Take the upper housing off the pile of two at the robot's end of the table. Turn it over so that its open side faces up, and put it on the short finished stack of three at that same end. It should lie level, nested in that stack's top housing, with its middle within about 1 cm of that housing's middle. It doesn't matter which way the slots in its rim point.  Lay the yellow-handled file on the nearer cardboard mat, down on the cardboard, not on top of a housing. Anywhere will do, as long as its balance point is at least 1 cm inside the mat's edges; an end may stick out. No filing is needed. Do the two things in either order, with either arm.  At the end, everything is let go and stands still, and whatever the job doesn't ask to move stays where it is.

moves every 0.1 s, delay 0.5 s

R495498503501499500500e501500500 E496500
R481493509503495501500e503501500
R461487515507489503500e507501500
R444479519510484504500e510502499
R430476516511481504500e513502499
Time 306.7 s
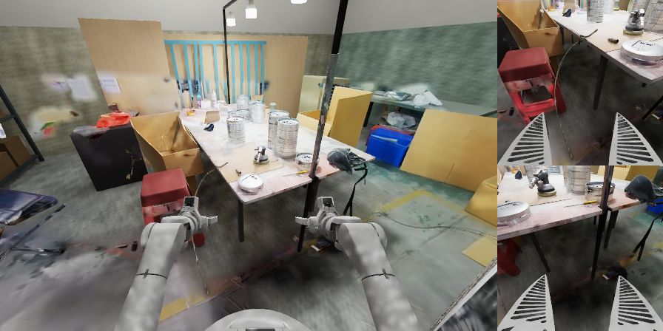C529 R566661411502564577600500498119e552601264 L447657413499563577600499502119e438601265 E500530

R418475509512477505500e516502499
R411474498513474505500e519502499
R411477484513472505500e520502498
R413482468512471506500e522501498
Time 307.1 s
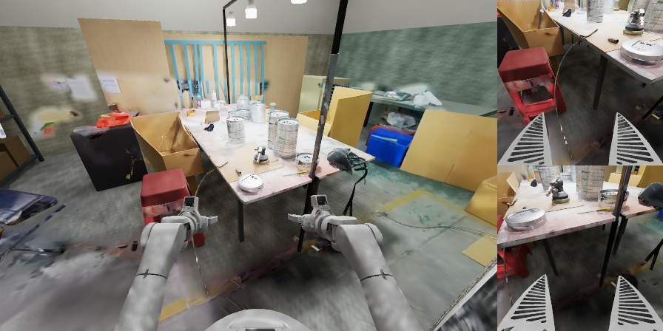C529 R551656416488557581599503512119e554602264 L447657413499563577600499502119e438601265 E500530

R420487454510471506500e523500497
R432492443509472505500e523500497
R445496436508473505500e523499497
R458501432507475505500e523498497
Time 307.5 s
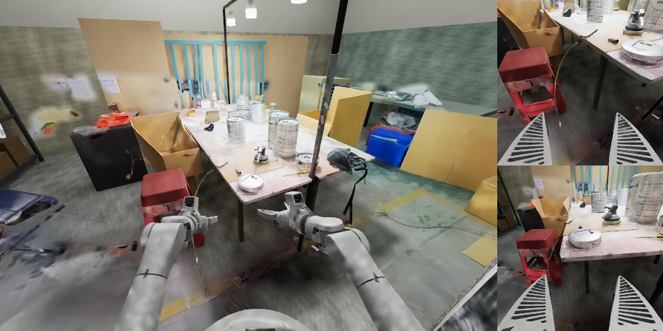C529 R512646415454541579587506548119e561602263 L447657413499563577600499502119e438601265 E500530

R472503434506478504500e521498497
R483504440505482503500e518498497
R490504450503485502500e515498498
R496504462502489501500e511498499
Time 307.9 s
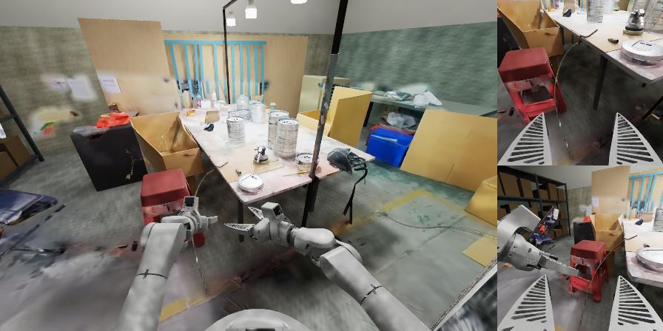C529 R480643391421526556559504581119e569602261 L447657413499563577600499502119e438601265 E500530

R499502479502494501500e507498500
R500501492e503499501
hold
hold
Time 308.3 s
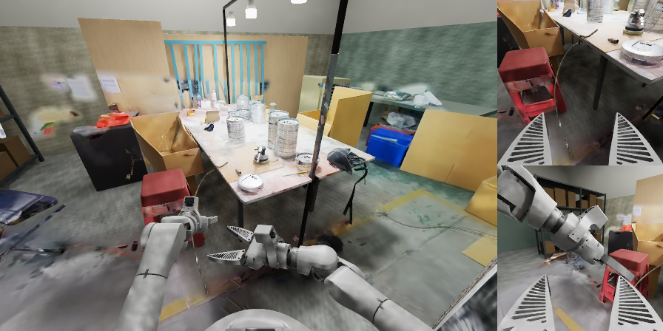C529 R469644365408519533534501594119e576602259 L447657413499563577600499502119e438601265 E500530

hold
hold
hold
L500500501501501500500e498500500
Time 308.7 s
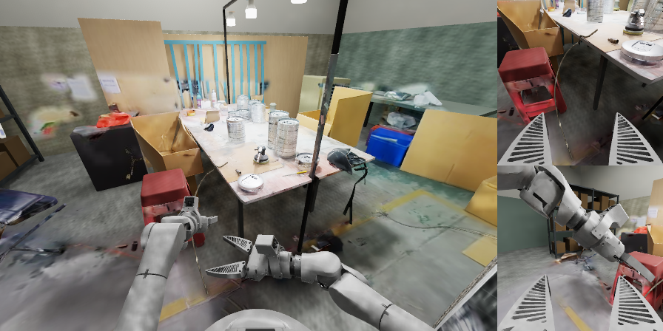C529 R469645360406518529529500596119e579602259 L447657413499563577600499502119e438601265 E500530

L502498504502503498500e492499498
L503496507505506497500e484498496
L502493509507510496500e476497493
L500489507509513495500e469494491
L499482504511515495500e464491489
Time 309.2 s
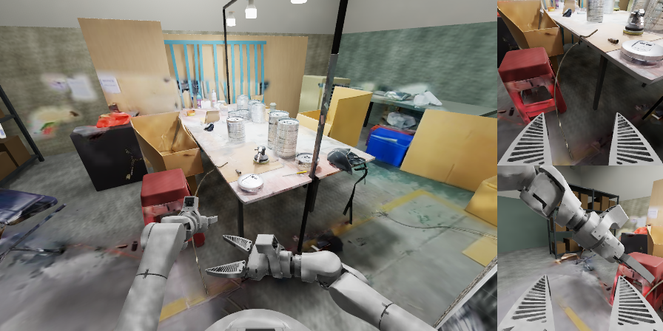C529 R469645360406518528529500596119e579601259 L447657413499563578600499502119e437601265 E500530

L498476499512517496500e460488488
L497469492513519496500e458484487
L495462483514521498500e457480487
L493458474514522500500e457476487
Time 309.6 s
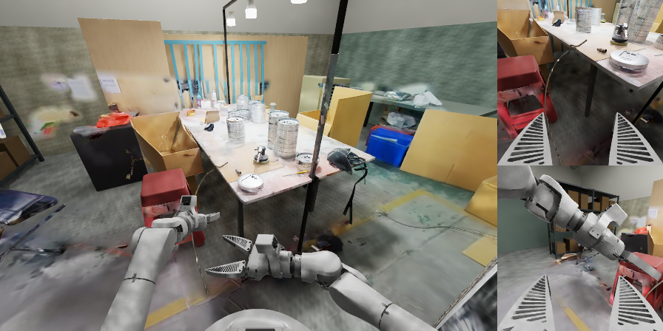C529 R469645360406518528529500596119e579601259 L450652417515554583599492487119e429599263 E500530

L492455465514523501500e459473489
L490455458514523503500e462470490
L489457454514522505500e465469491
L489462452512521507500e469468493
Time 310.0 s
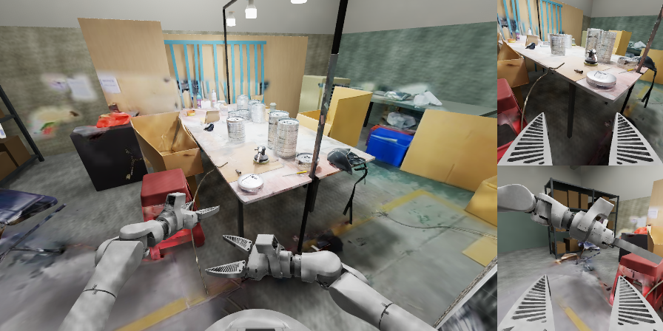C529 R469645360406518528529500596119e579601259 L452638414543535583590490458119e413593258 E500530

L489468452511520508500e474470495
L489474456509517508500e479473497
L489480464508514507500e483477497
L492487472506510505500e488482499
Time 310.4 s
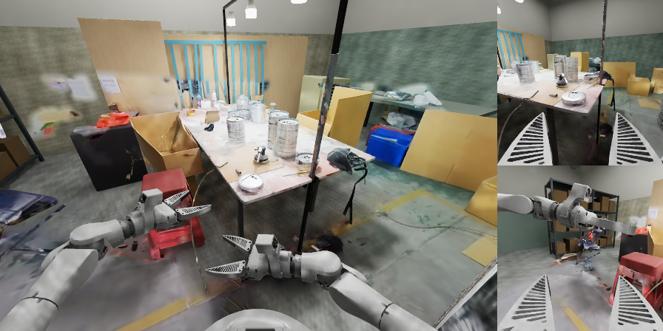C529 R469645360406518528529500596119e579601259 L451617398569519570571504429119e398583254 E500530

L494493484503505503500e493489499
L497499493e497495499
L498500499
hold
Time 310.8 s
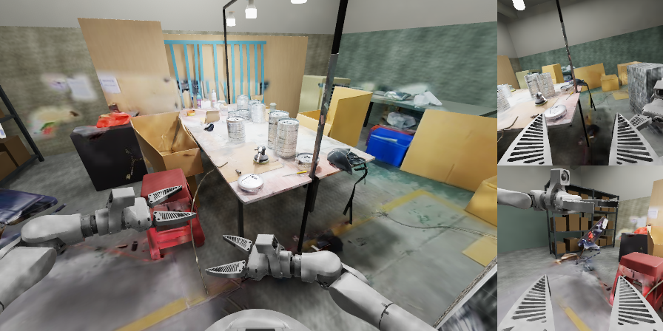C529 R469645360406518528529500596119e579601259 L447605379583518552549521415119e389573252 E500530

hold
hold
B505499498
B510498497
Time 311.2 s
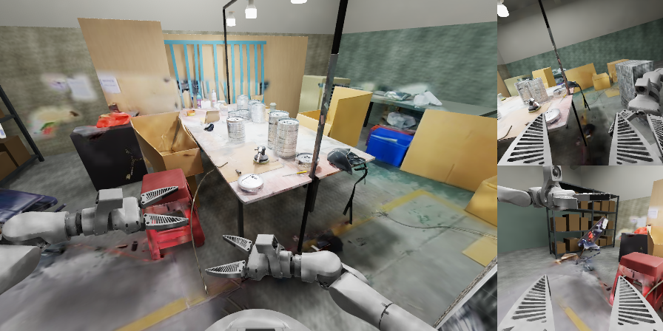C529 R469645360406518528529500596119e579601259 L446604375585519549544525414119e387569252 E500530

B514496497
B518495497
B520494497
B521494497
B521493497
B521493497
B521493496
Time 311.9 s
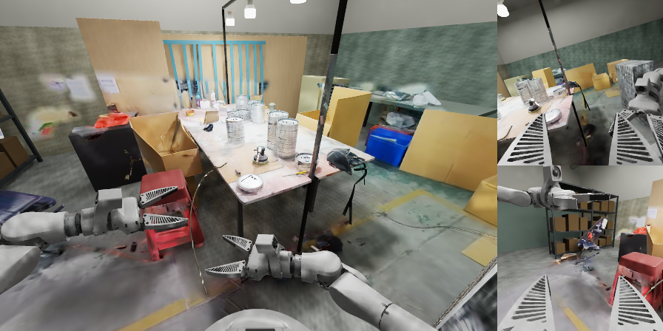C529 R469645361406518529529500596119e579601260 L446604376585519549544525414119e387569253 E500530

B521493496
B521493497
B521494497
B521494497
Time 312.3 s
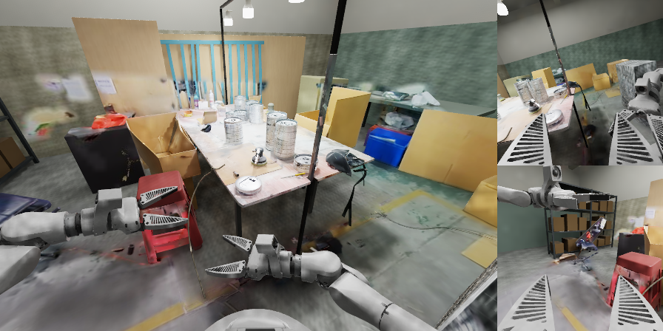C530 R472645359405518527528500596119e583601259 L448603374584519550545525414119e391569250 E500530

B521494497
B521493497
B521493496
B521493496
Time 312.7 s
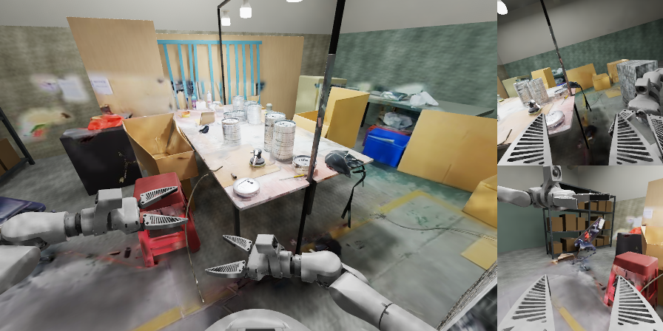C530 R469648359406518528529500596119e579604259 L446607375585519549544525414119e387572252 E500530

B521493496
B521493497
B521493497
B521494497
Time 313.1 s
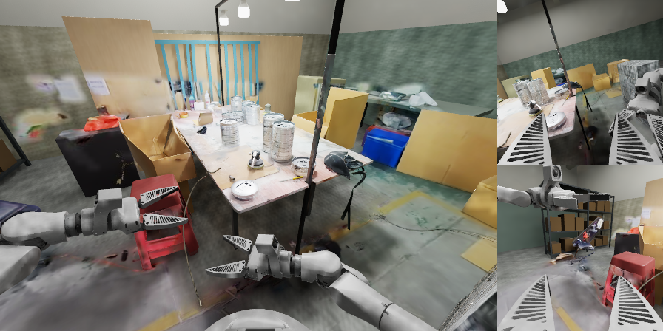C529 R468646358406518528528500596119e579603258 L445605374585519550545525414119e387570250 E500530

B521494497
B521494496
B521493496
B521493497
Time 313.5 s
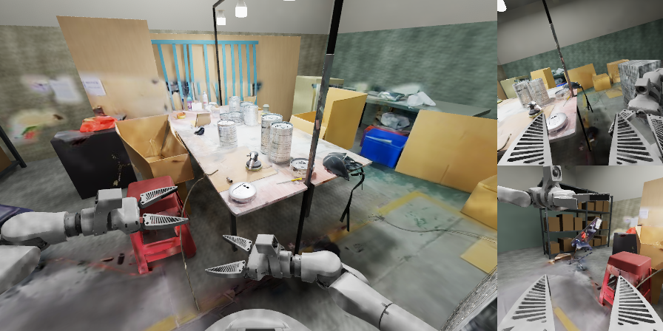C530 R471646360406518529529500596119e580603259 L447605376585519549544525414119e388570253 E500530

B521493497
B521493497
B521493497
B521493497
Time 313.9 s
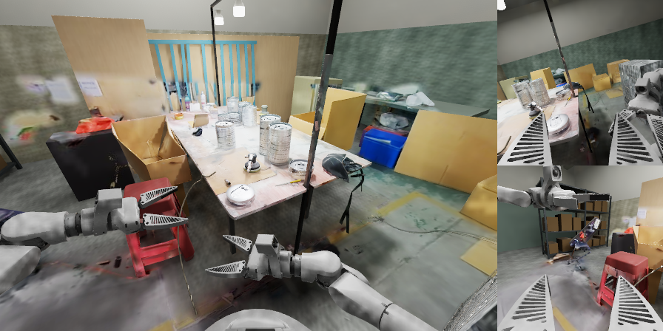C530 R469645360406518528529500596119e579602259 L445604375585519550545525414119e387569252 E500530

B521494496
B521494496
B521494496
B521493497
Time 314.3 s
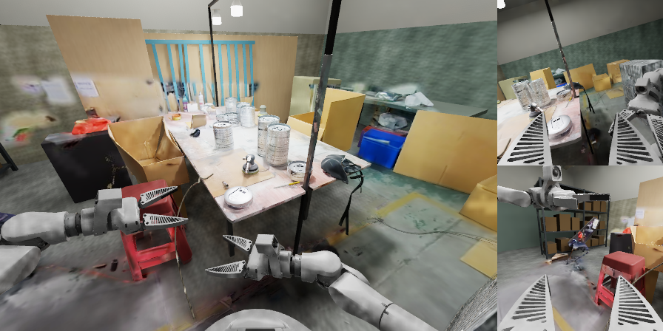C530 R471646359406518530530500595119e579602257 L447604375586519548543525413119e387570252 E500530

B521493497
B521493497
B521493497
B521493497
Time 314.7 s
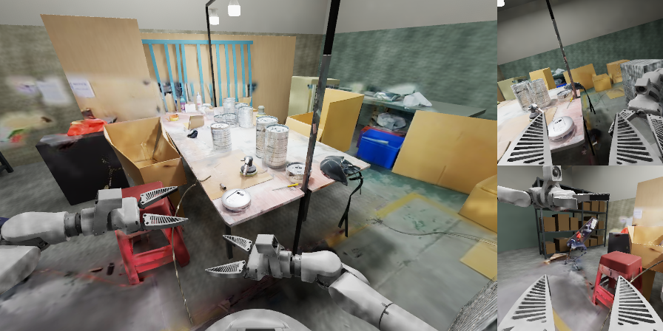C530 R469646359406518529530500596119e578603258 L446605375585519549544525413119e386570252 E500530

B521494496
B521494496
B521494497
B521493497
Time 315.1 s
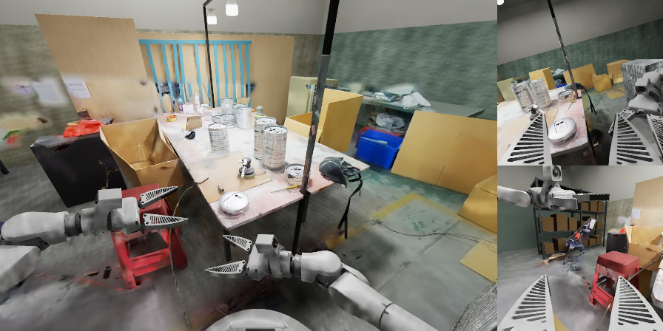C531 R472647358406518528529500596119e582603258 L449606374585519550545525414119e390571250 E500530

B521493497
B521493497
B521493496
B521494496
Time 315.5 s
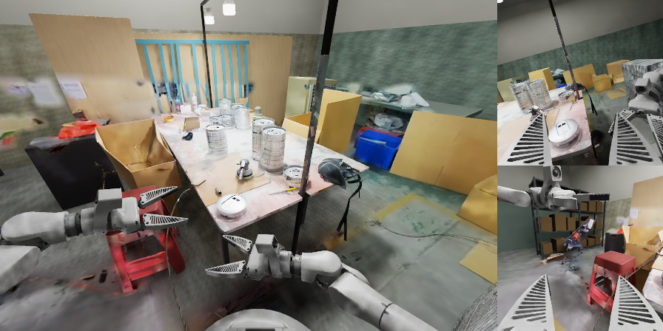C530 R468647359406518529529500596119e578604258 L445606374585519549544525414119e385571251 E500530

B521494496
B521494497
B521493497
B521493497
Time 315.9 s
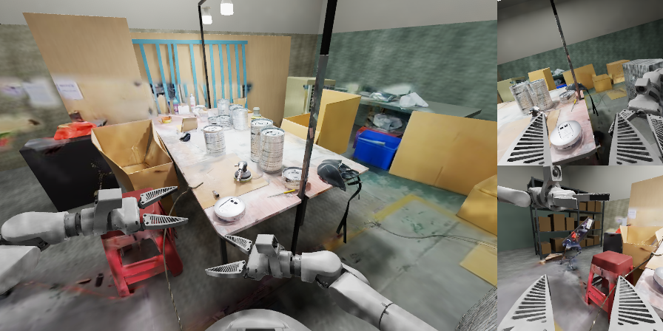C530 R470646358406518529529500596119e579603258 L446605374585519549544525414119e387570251 E500530

B521493497
B521493497
B521493497
B521494496
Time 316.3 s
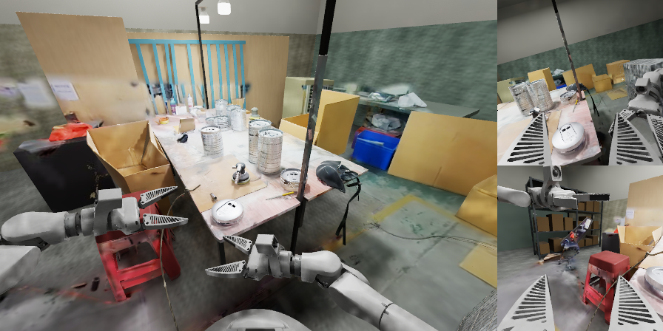C530 R473647356406518528529500596119e583604256 L450606372585519549545525414119e391571249 E500530

B521494496
B521494496
B522493497
B522493497
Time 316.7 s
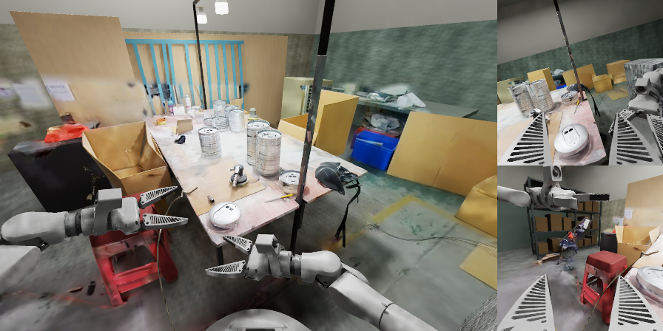C530 R470648359406518528529500596119e580604259 L447606375585519549544525414119e388572252 E500530

B522493497
B521493497
B521494497
B521494497
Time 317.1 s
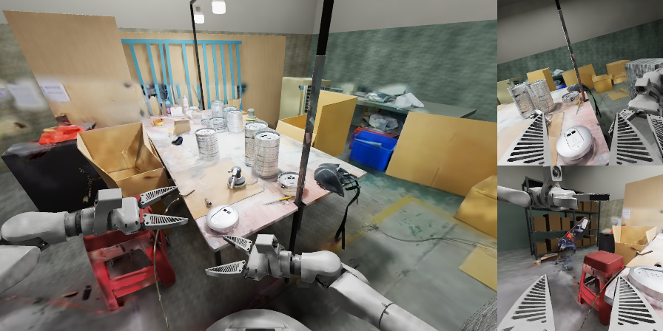C530 R475648360406518529529500596119e585605259 L452607375585519549544525414119e393572252 E500530

B521494496
B521494496
B521493496
B521493497
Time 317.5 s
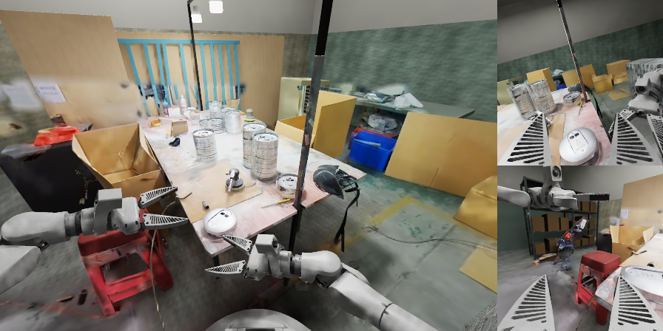C530 R472647356406518528529500596119e582603256 L449605372585519549545525414119e390571249 E500530

B521493497
B521493497
B521494497
B521494497
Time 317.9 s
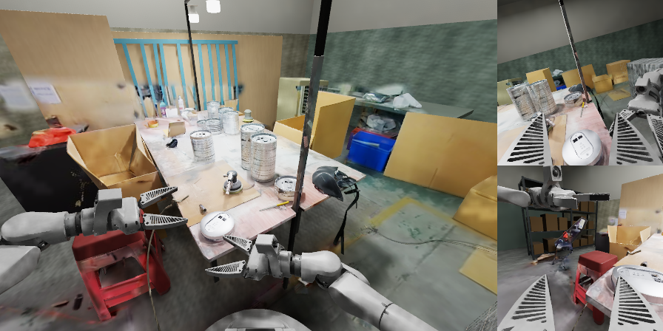C530 R471651362406518528529500596119e580608262 L447610378585519549544525414119e388575255 E500530

B521494496
B521493496
B521493497
B521493497
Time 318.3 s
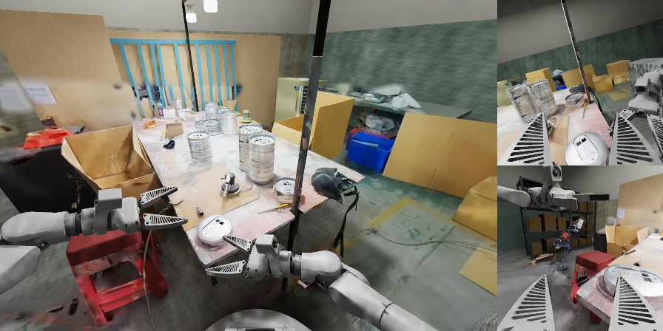C530 R473647360406518529529500596119e582604259 L450606376585519549544525414119e390571253 E500530

B522493497
B522494497
B522494496
B521494496
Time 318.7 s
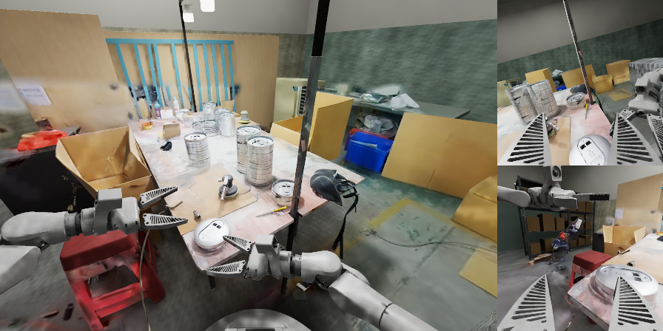C530 R470648359406518528529500596119e580605259 L447607375585519549545525414119e388572252 E500530

B521494496
B521493497
B521493497
B521493497
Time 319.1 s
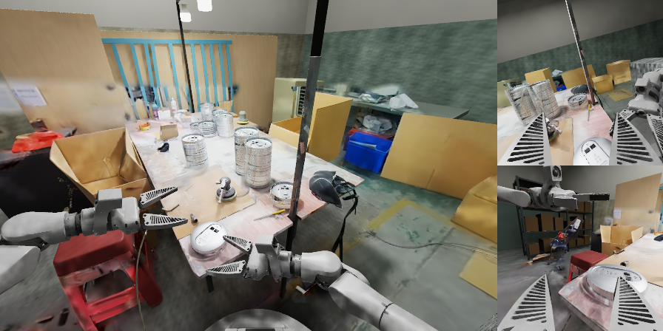C530 R468652357406518528529500596119e578609256 L445611373585519549544525414119e385576249 E500530

B521493497
B521494497
B521494497
B521494497
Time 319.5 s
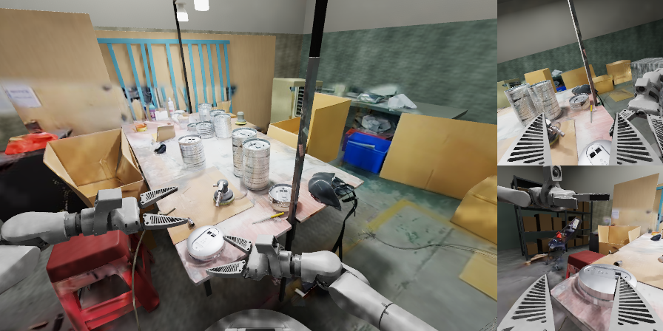C530 R469647358406518529529500596119e578604257 L445606374585519549544525414119e386571251 E500530

B521494496
B521493496
B521493496
B521493497
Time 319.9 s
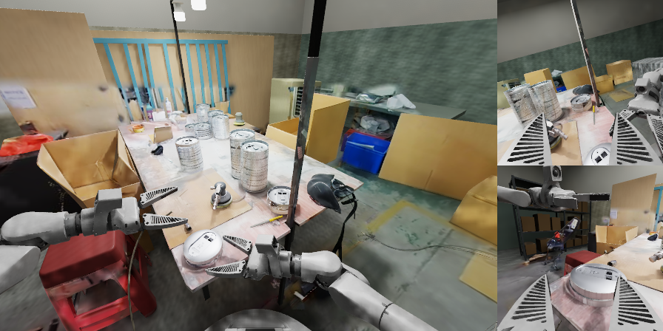C530 R469645360406518529529500596119e579602259 L446604376585519549544525414119e386569253 E500530

B517495498
B512496499
B507497499
hold
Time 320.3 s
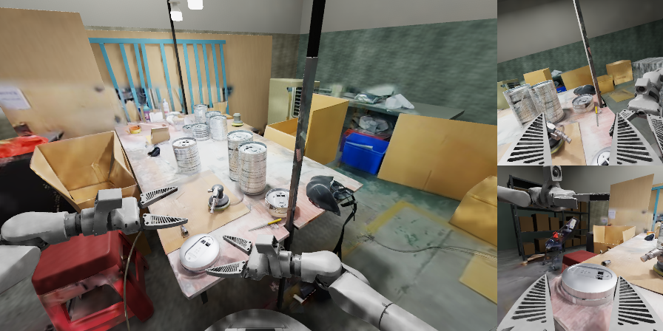C530 R474649359406518531531500595119e581606256 L451608376586519547542525413119e389573254 E500530

hold
hold
hold
R492508501 L500500500500500500460
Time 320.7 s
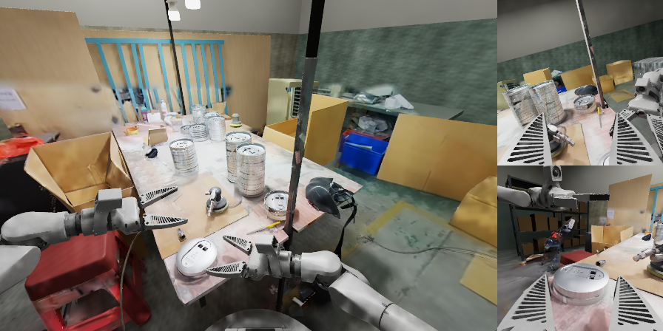C530 R473647360406518528529500596119e583604259 L450606375585519549544525414119e391571252 E500530

R486514501500501501500 L500500500500500500460
R485513502 L500500500500500500460e494489503
R488510502 L500500500500500500460e493486504
R490508502 L497501500500500502460
R491506502500501501500 L498501500500500501483
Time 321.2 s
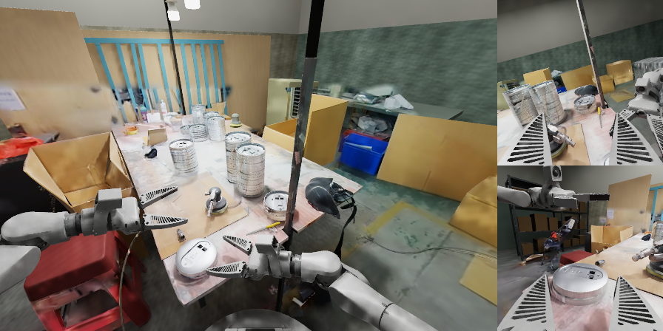C530 R466651356406518527528500596119e576606257 L443608372584519550545525414097e385573248 E500530

R493505502
R493503501 Le496491504
R493500502 Le495489504
R494499502 L498501500
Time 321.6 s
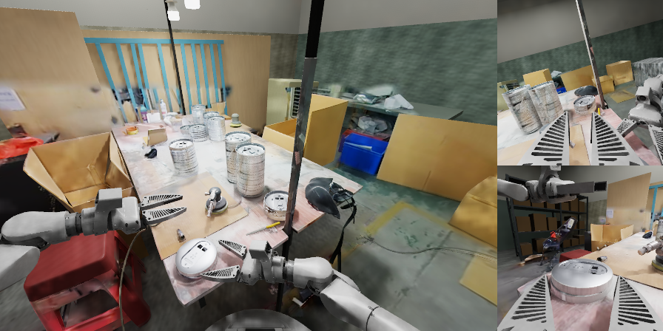C530 R461656357406517528529501596119e571607259 L443608372584519550545525414025e383570249 E500530

R494501502
R494502502
R495500501
R497499501 Le497493503
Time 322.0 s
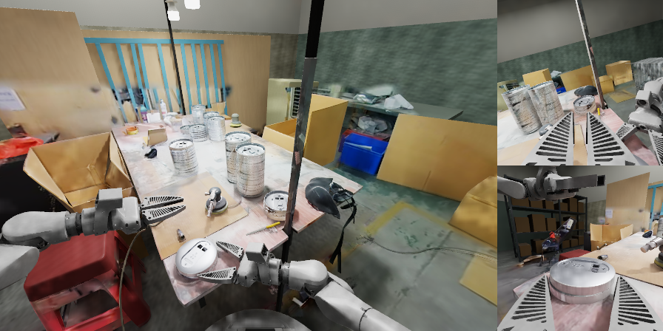C530 R459657357406516529529501596119e568607260 L443608372585519550545525414022e383568249 E500530

Le497493504
L498500501
hold
hold
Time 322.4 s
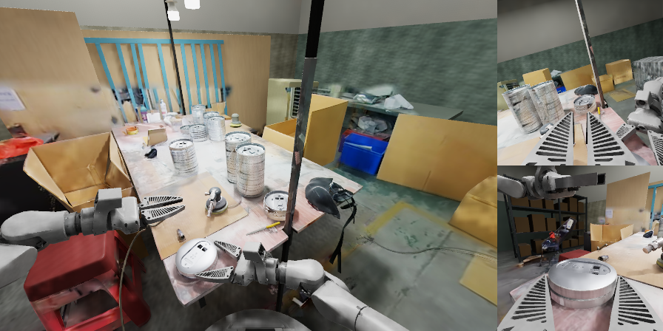C530 R457658358406516529529501596119e566607261 L443608372584520550545525414022e382567250 E500530

hold
hold
hold
R500500500500500500460
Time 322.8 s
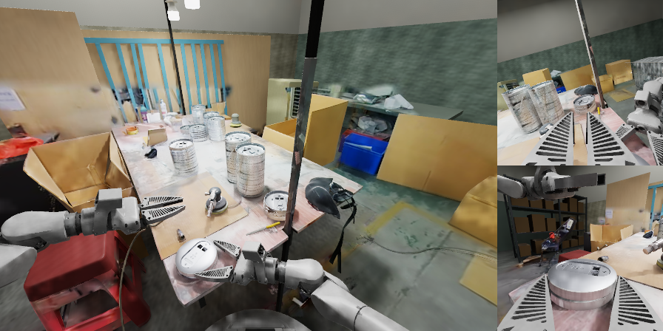C530 R456657358406516529529501596119e566607261 L443608372584520550545525414022e381565250 E500530

R500500500500500500460
R500501500500500500460
R500501500500500500460
R500500500500500500460
R502488501
R505476502500501501490
R515473508501505504460
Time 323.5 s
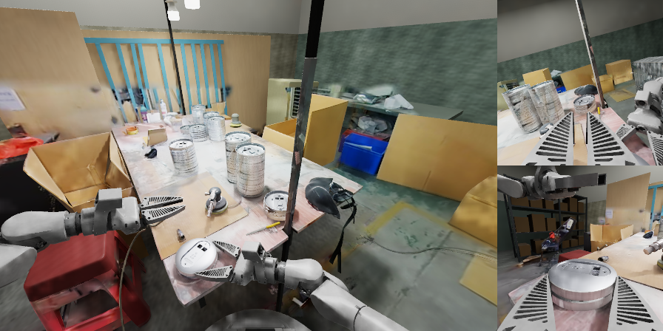C530 R456657358406516529529501596113e566607261 L443608372584520550545525414022e381565251 E500530

R522476511502508506460
R518483507502506505460 Le497493504
R500500500500500500460
R500500500500500500476 L500500500500500500500
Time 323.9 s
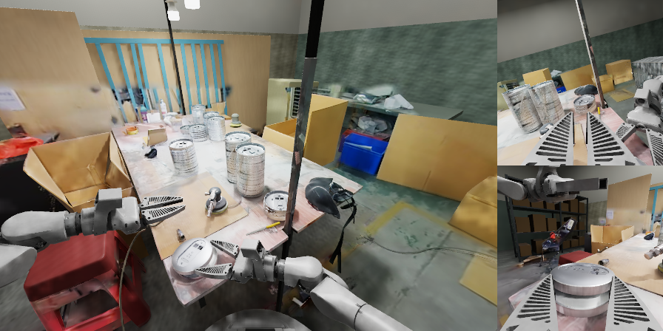C530 R456652359406515529529500596075e568607260 L443608372584520550545525414022e381565251 E500530

R502497501500501501495
R503498501
R503500501
R503499501
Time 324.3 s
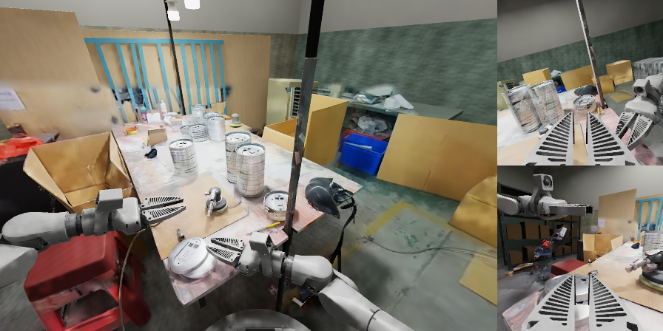C530 R461646362407510535536499593005e571607256 L443608372584520550545525414022e381564251 E500530

R503500501
R503500502
R503499502
R503499502500500500540
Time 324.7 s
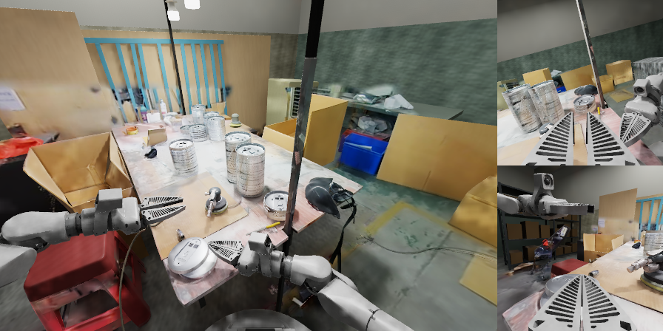C530 R461645361407510535535499594000e571607256 L443608372584519550545524414022e381563251 E500530

R503499502500500500540
R502499502500501500540
R502499502500501501540
R503501501500500500540
R502501501500500500540
R502499501500500500540
R502499501500500500529
R502499501500500500513
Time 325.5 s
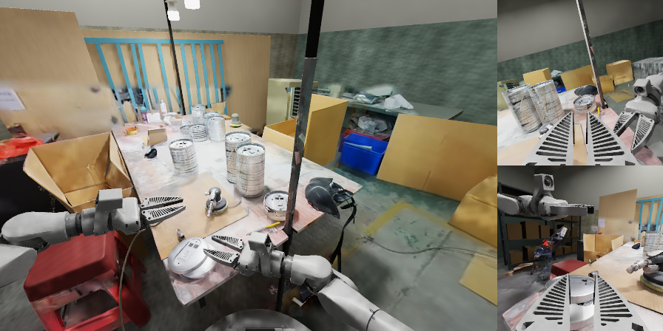C530 R461645362407510536536499593061e571607256 L443608372584519550545524414022e381564251 E500530

R502500501
R502500501
R502500501
R502500501
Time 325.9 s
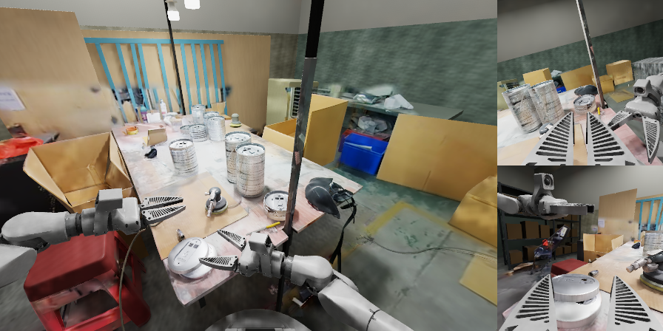C530 R461645361407510535535499593115e571607256 L443608372584519550545524414022e381564251 E500530

R502500501
R502499502
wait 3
R490511500497496495500
R482519499495492491500
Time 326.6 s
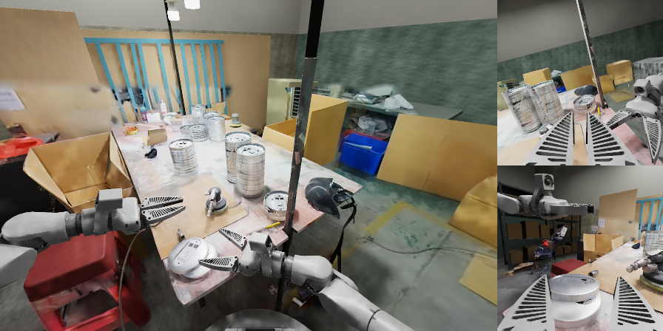C530 R462645361407510535535499594118e571607257 L443608372584519550545524414022e381564251 E500530

R484514500497493492500
R487511502497494493500
R487514499497493493500
R488512500498494494500
R490509501498496495500
R491508500498496496500
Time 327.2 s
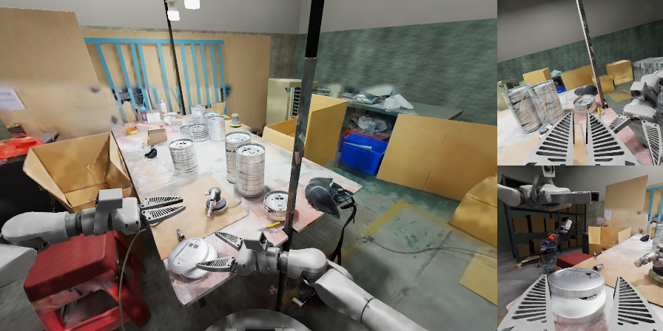C530 R457650361406519528529500596118e570606262 L443608372584519550545524414022e381564251 E500530

R494505499499497497500
R495503500
R494504499
R493504499
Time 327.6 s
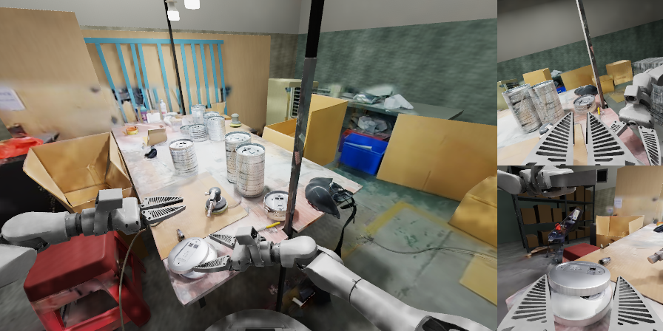C530 R453655361406528520521502598118e568605269 L443608372584519550545524414022e381564251 E500530

R493503500
R493502500
R493502500
R495501500
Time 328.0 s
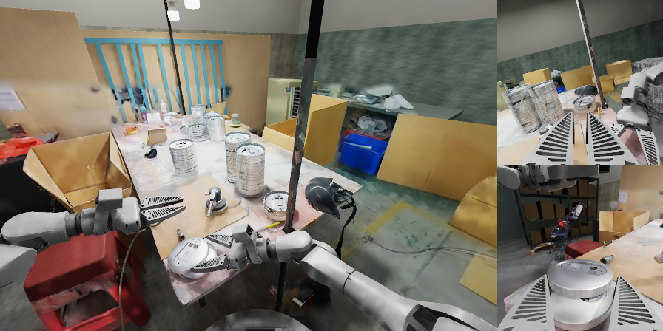C530 R451656361406530517519503598118e566604271 L443608372584519550545524414022e381564251 E500530

R498501500
hold
R498501499
R498500499
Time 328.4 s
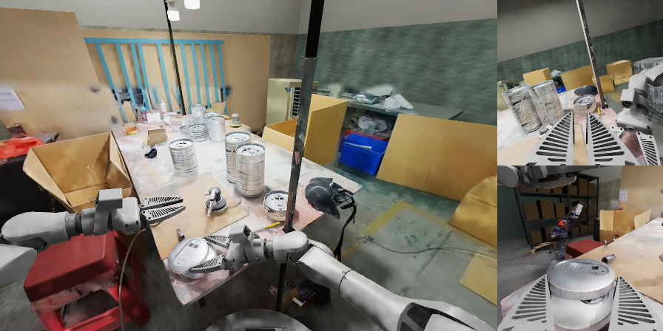C530 R449657361406531517519503598118e564604272 L443608372584519550545524414022e381564251 E500530

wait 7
R497500499
R496501499
R497501499
R499501500500500500484
R500501500500500500484
R501501500500501500485
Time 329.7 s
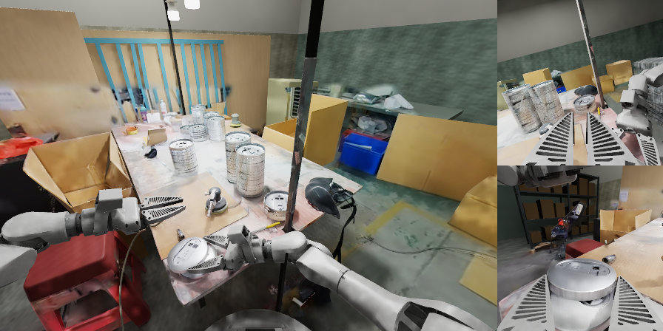C530 R448657361406531517519503598118e564604272 L443608372584519550545524414022e381564251 E500530

R501501500500501500485
R501503498499500500489
R501504498499500500492
R502504498499500500492
